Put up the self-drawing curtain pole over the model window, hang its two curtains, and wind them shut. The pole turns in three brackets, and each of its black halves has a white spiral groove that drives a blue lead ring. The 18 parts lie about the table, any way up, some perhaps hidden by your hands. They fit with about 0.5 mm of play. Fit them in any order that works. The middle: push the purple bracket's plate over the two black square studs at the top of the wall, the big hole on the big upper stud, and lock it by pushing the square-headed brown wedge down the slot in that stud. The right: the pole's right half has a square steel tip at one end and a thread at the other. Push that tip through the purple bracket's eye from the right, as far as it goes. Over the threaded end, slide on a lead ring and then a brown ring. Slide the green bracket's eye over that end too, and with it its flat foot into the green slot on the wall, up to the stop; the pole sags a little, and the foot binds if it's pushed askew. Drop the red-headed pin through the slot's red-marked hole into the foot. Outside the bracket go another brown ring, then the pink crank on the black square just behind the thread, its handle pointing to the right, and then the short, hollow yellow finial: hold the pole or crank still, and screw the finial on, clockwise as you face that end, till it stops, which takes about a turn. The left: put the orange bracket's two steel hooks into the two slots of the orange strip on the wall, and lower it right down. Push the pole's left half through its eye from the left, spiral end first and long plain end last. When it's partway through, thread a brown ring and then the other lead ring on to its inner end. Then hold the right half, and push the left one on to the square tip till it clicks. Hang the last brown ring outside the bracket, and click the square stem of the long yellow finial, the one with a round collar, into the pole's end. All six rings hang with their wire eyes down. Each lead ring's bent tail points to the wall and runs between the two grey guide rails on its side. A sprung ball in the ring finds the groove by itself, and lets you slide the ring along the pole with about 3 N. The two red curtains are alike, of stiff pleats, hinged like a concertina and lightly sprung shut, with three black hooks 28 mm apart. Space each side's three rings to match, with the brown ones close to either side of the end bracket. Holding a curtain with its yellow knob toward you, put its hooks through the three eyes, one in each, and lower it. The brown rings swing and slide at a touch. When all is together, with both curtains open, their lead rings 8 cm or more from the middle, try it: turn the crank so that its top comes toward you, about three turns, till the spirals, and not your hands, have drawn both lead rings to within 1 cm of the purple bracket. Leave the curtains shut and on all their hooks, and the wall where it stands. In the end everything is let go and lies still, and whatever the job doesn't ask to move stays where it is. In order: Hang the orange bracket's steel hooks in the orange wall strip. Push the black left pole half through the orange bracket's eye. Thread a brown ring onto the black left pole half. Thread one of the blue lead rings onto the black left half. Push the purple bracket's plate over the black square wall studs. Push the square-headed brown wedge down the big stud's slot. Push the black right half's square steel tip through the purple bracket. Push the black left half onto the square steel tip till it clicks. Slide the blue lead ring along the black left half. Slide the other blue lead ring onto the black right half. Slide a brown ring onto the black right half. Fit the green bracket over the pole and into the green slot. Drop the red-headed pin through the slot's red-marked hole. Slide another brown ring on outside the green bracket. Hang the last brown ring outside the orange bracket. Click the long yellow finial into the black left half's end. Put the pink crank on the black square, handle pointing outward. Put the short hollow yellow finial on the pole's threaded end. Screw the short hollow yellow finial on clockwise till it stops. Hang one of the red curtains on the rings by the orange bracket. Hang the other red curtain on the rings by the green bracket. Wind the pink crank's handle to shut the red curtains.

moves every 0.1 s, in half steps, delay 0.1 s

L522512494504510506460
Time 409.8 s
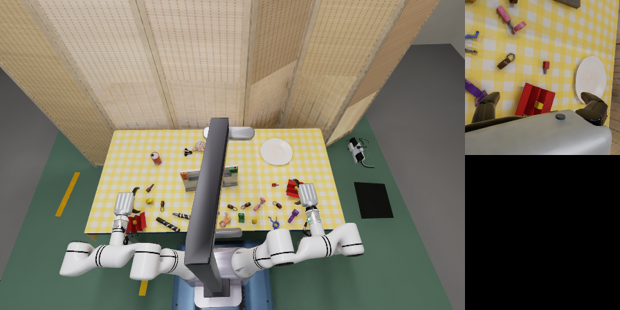C558 R583795378466582546490448585104e608727299 L384800367533581548492452587104e370730287

L547524485507520515460
L563534480509526517472
L565532480511528517488
L539520487507518511500
L541518489505516508500
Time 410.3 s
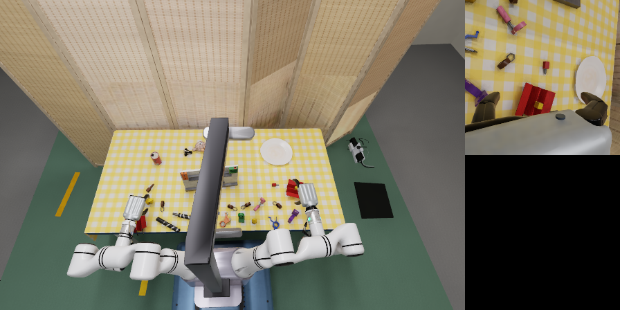C558 R583795378466582546490448585104e608727299 L395806363531582547515447583051e372739287

L553522486507520515500
L557522486507520513500
L557520486507518511500
L563520484507520513500
L567522484505520510500
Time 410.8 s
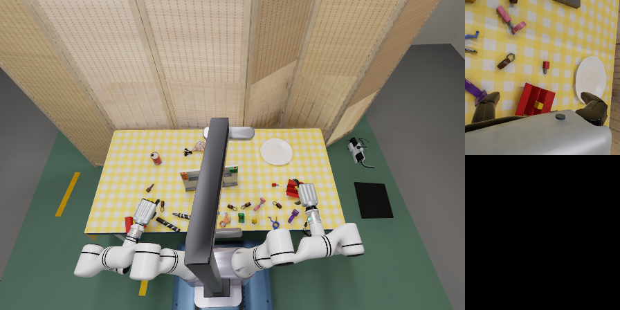C558 R583795378466582546490448585104e608727299 L408811360529583548534445576051e375746288

L565520486507518511500
L569518485507520511500
L571518483507520511500
L569518485507520513500
L573516485505522512500
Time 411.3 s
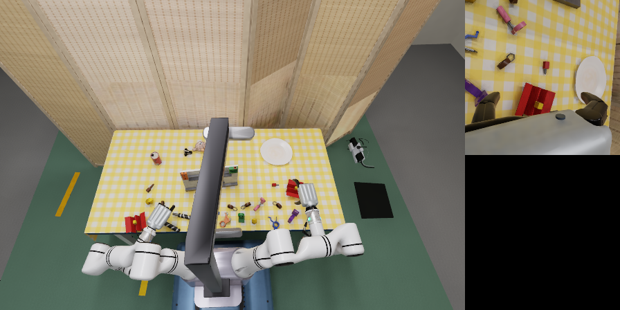C558 R583795378466582546490448585104e608727299 L425816356528583548552445565051e378752291

L571514487505520512500
L573512487507520511500
L575512485507522511500
L573512485505520510500
L573510487505520512500
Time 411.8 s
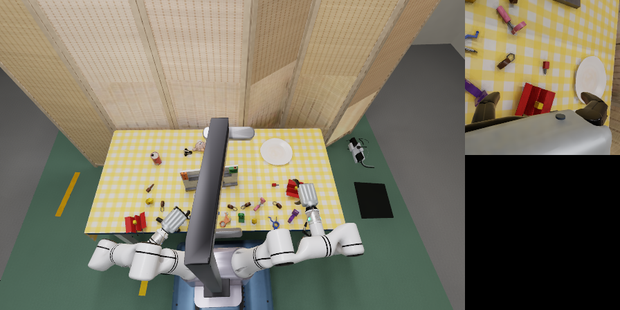C558 R583795378466582546490448585104e608727299 L442819353526583549569449550051e381756295

L577506487507522513500
L569506489505520510500
L569506489505522512500
L573504489507524515500
L563502490505520510500
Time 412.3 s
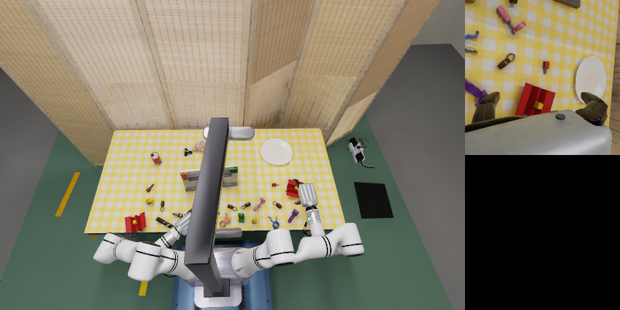C558 R583795378466582546490448585104e608727299 L459821350524583550583456533051e384757302

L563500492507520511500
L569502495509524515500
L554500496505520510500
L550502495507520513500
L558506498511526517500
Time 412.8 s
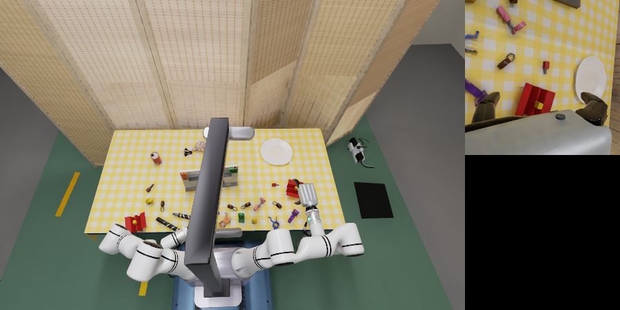C558 R583795378466582546490448585104e608727299 L474822348524583551592465514051e388757311

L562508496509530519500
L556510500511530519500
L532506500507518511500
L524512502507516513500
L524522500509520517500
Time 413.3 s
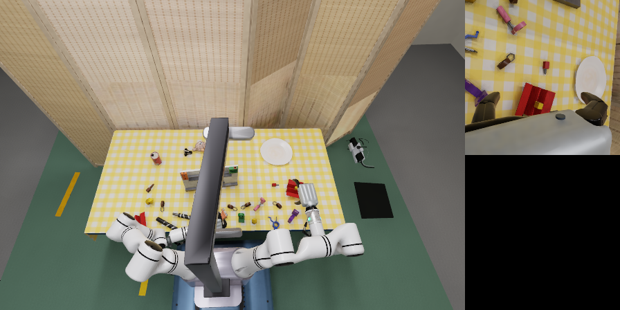C558 R583795378466582546490448585104e608727299 L486824348523582552597478492051e393754321

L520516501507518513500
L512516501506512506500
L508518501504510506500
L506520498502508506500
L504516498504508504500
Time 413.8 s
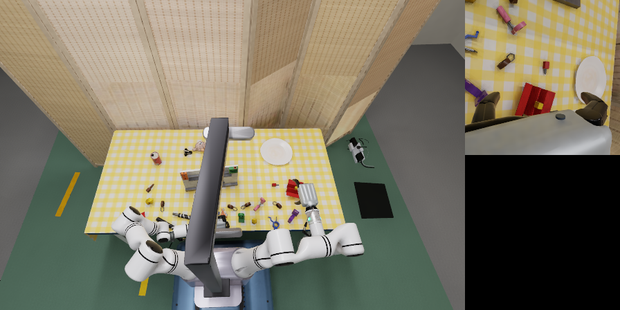C558 R583795378466582546490448585104e608727299 L489829348522582553597487479051e398752327

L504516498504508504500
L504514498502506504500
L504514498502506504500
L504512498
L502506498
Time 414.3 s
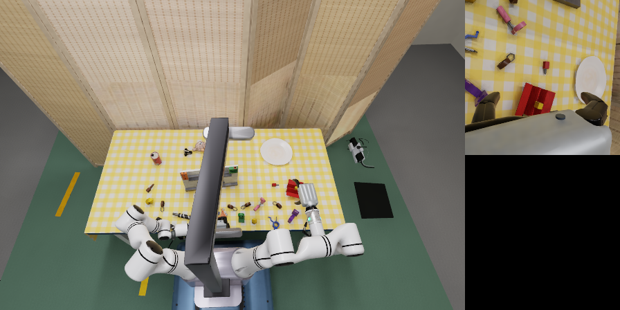C558 R583795378466582546490448585104e608727299 L490832348522581554596491474051e400752329

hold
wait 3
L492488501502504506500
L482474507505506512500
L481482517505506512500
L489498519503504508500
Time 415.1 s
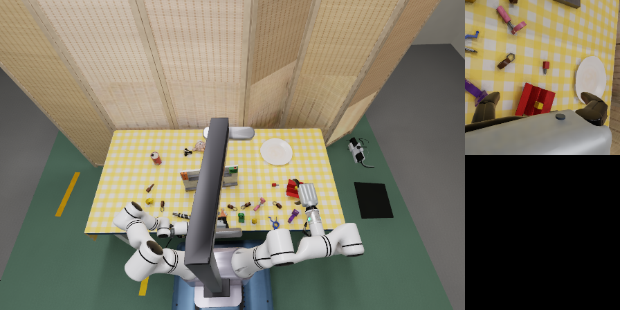C558 R583795378466582546490448585104e608727299 L488830349520582554595497470051e399748331

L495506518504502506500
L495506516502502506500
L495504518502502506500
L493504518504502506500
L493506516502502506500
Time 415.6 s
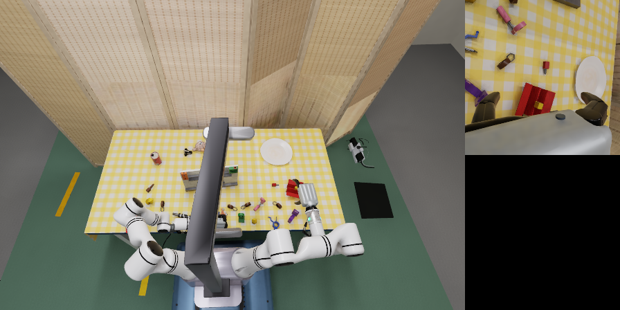C558 R583795378466582546490448585104e608727299 L487831352517582555595503468051e401745334

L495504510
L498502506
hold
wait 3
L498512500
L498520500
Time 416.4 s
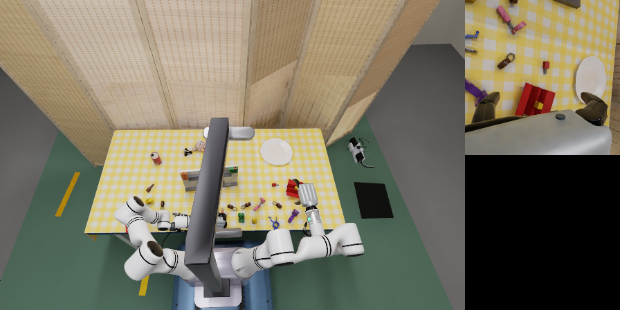C558 R583795378466582546490448585104e608727299 L486832354515582556594505467051e402744335

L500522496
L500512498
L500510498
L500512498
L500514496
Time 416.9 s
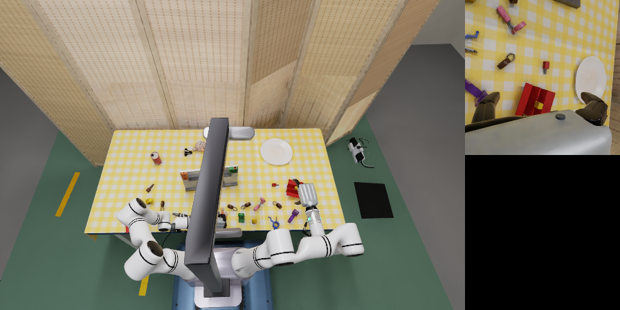C558 R583795378466582546490448585104e608727299 L486836354515582556594505467051e403747334

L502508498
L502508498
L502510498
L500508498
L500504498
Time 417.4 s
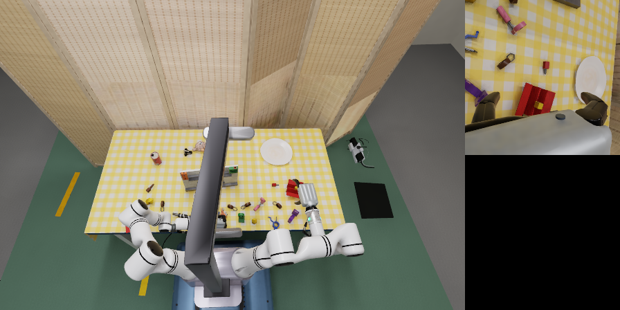C558 R583795378466582546490448585104e608727299 L486839354515582556594505467051e404749333

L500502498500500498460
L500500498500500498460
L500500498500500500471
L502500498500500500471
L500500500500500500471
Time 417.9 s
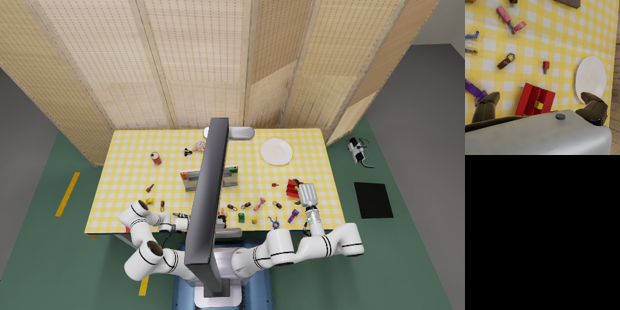C558 R583795378466582546490448585104e608727299 L486839354516582556594505467033e404750333

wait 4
L500464502498496494490
L500428500495494490490
L496418504489488479490
L488424505486484473490
L482424507486484471490
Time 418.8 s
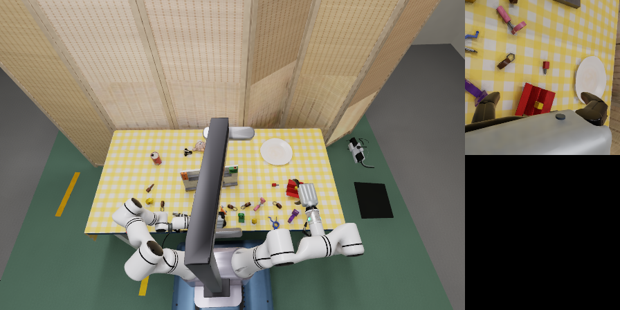C558 R583795378466582546490448585104e608727299 L485827354521583552596493473033e399744332

L480418507486484471490
L474418506486484471490
L469418508486484471490
L465420510486484471490
L463422510486484471490
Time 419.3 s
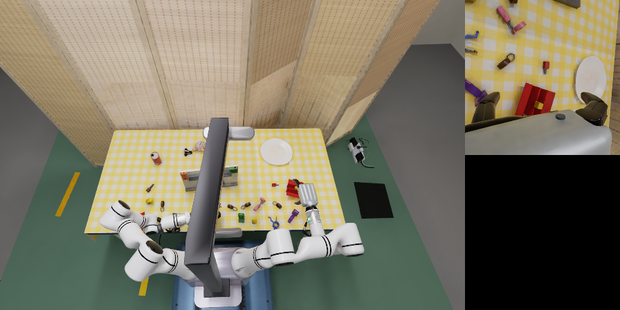C558 R583795378466582546490448585104e608727299 L479807355536582544593465490033e390739327

L459430511486484471490
L457434511486484471490
L457442513486482471490
L455448515486482471490
L453460517486482471490
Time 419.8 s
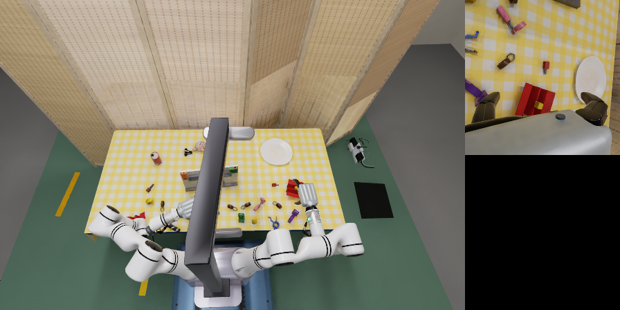C558 R583795378466582546490448585104e608727299 L469791358551577538581442510033e383736320

L452468521488482471490
L454476521486484471490
L454482521486484471490
L454492525488482471490
L458500525486482471490
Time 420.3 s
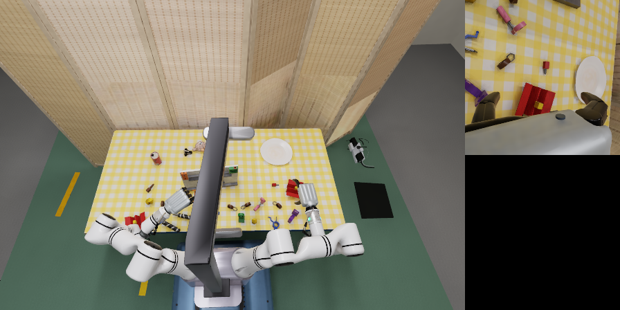C558 R583795378466582546490448585104e608727299 L457784362565567537560426530033e380740314

L460506527486482471490
L462510529486482471490
L466516532486482471490
L470518534486482471490
L476516534488484475490
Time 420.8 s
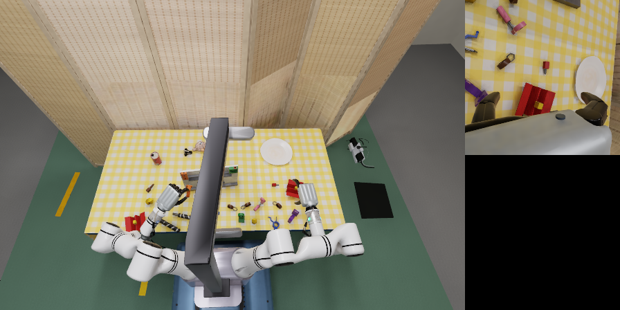C558 R583795378466582546490448585104e608727299 L447787370575553538533419549033e383751309

L482514531489486479490
L486512527491490481490
L493506516495494490490
L495502514496494494490
L495502516497494492490
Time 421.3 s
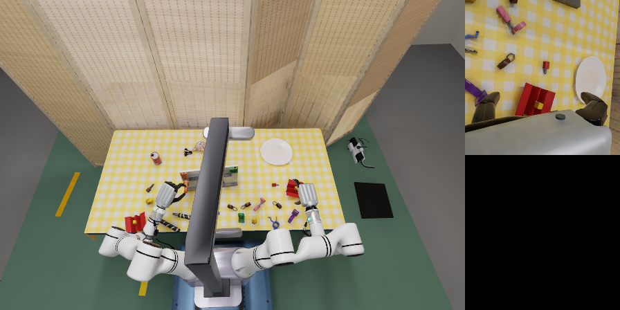C558 R583795378466582546490448585104e608727299 L443790376579545541515420558033e386757307

L495502516497494490490
L497502514497496492490
L497502514495496492490
L497502516495494492490
L499500514497496492490
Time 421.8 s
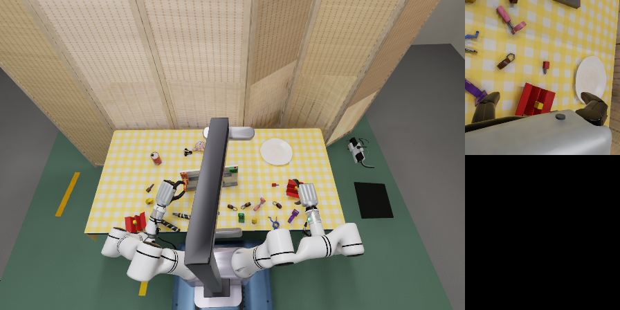C558 R583795378466582546490448585104e608727299 L442791380580541543507421561033e387759307

L502498506
hold
hold
hold
L498500506504500500490
L495502512506498500490
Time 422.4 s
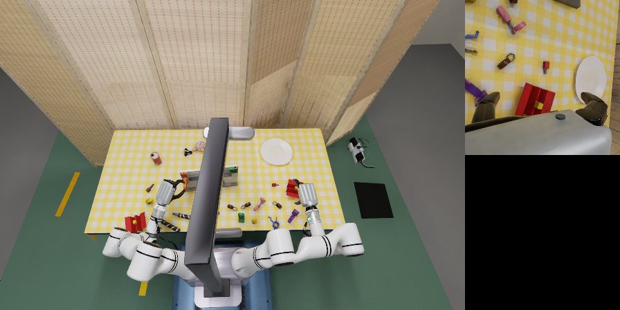C558 R583795378466582546490448585104e608727299 L442791381581539544504422562033e388760307

L495502514506498500490
L497500512506500500490
L497500508
hold
hold
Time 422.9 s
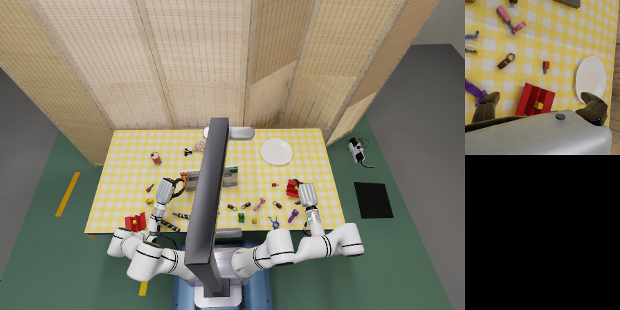C558 R583795378466582546490448585104e608727299 L441791383581537546504419559033e391762308

hold
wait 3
L500500504
L499500508
L497502512
L497502512
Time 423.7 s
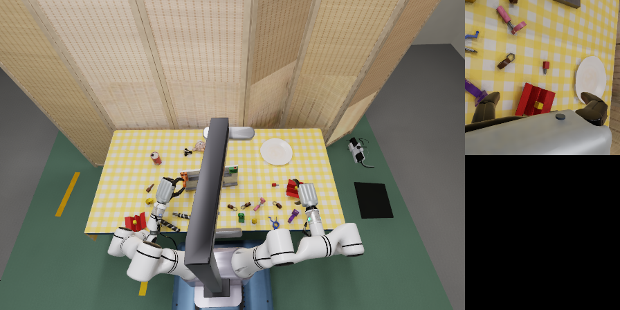C558 R583795378466582546490448585104e608727299 L440791384581537546504419559033e391763309

L499502510
hold
hold
hold
L500500504
L499500508
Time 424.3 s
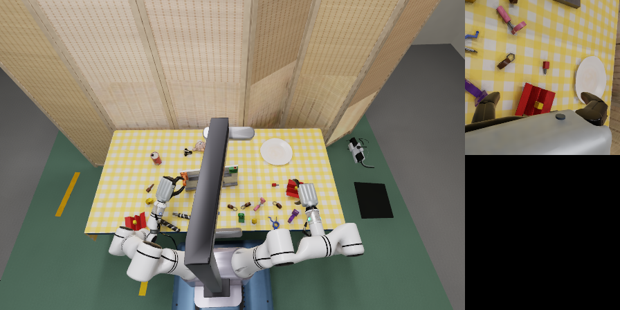C558 R583795378466582546490448585104e608727299 L440791386581537546504419559033e392763309

L500500506
hold
hold
hold
L500504500
L500510500
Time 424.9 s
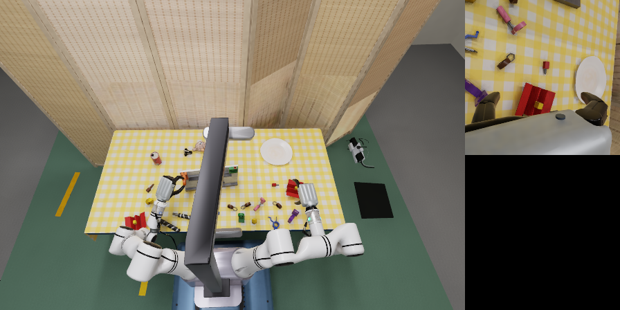C558 R583795378466582546490448585104e608727299 L440791387581537546504419559033e392763310

L500514500
L500516500
L500512500
L500508500
L500506500
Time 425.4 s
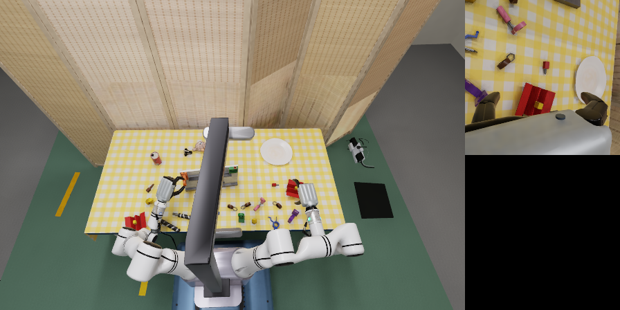C558 R583795378466582546490448585104e608727299 L440793387581536546504419558033e394765309

L500506500
L500506500
L500506500
L500506500
L500506500
L500506500
L500506500
L500506500
L500506500
L500506500
L500500500
L500496500
L500490502
L500486502500502498490
L500494500
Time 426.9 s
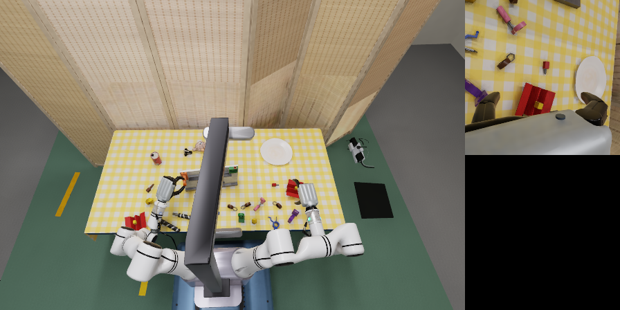C558 R583795378466582546490448585104e608727299 L440793387581538545504420559033e393764309

L500500500
L500504500
L500508500
L500506500
hold
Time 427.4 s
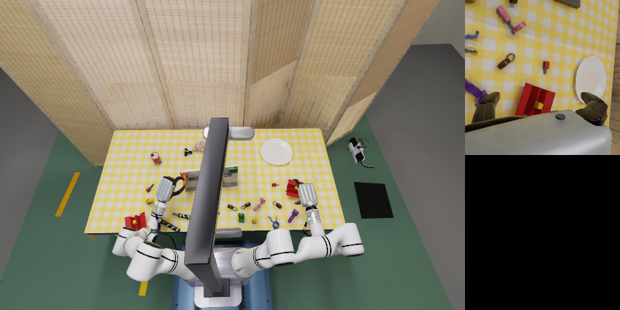C558 R583795378466582546490448585104e608727299 L440794387581536545504419559033e395765309

hold
hold
L500500500500500500519
L500500500500500500519
L500500500500500500515
L500496500502500500506
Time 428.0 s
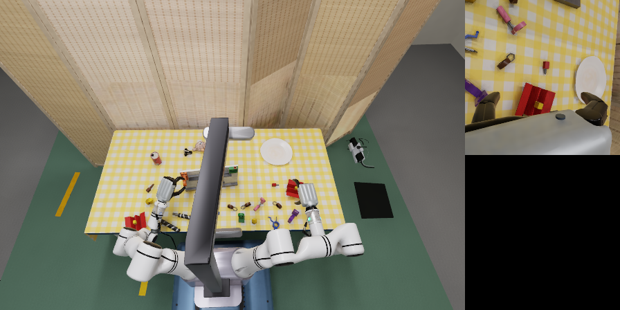C558 R583795378466582546490448585104e608727299 L440794387581537545504419559040e395765309

hold
hold
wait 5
L475490486498500502500
L452478473
L440474470498500504500
